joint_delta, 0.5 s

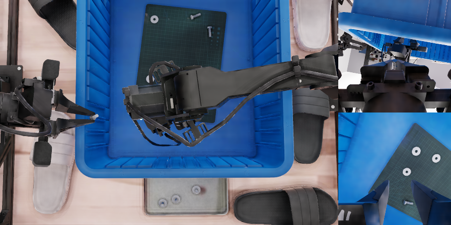R joints 7 125 112 -70 0 -20, -56 -9 113, -2 12 -99, 89 45 4, 31. L joints -27 51 42 -18 -19 -21, -88 158 255, -8 -90 -43, 98 -1 -17, 10. Camera -118 -7 861, 6 2 -100, 0 -100 -2

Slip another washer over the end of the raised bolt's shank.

R459585479545499522501 L500500500500500500490
